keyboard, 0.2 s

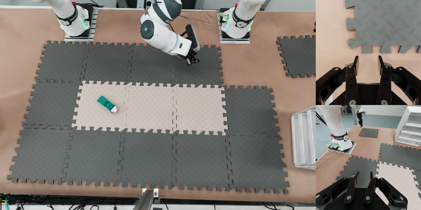R 183 828 537, 65 74 14, 21 0 -98, 42. L 1011 990 840, 0 99 -13, -100 0 -4, 42. Camera 1041, -1 95 32, 100 1 0

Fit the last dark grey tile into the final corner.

R> s1 L> d1 f1 s1 x1
